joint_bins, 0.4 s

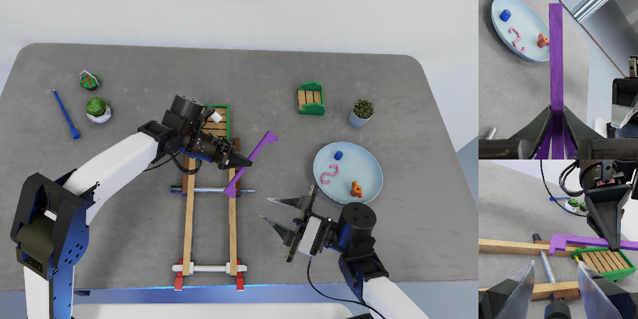R joints 12 58 18 23 -47 -41, 256 -120 161, 47 85 -23, 84 -35 43, 35. L joints -30 118 92 -22 58 -4, 366 -70 166, -12 -91 -38, -68 -21 71, 10. Camera 3 -1 842, 48 -7 -88, -1 -100 8

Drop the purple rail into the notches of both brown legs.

128 128 128 128 128 127 105 130 153 189 35 97 209 0
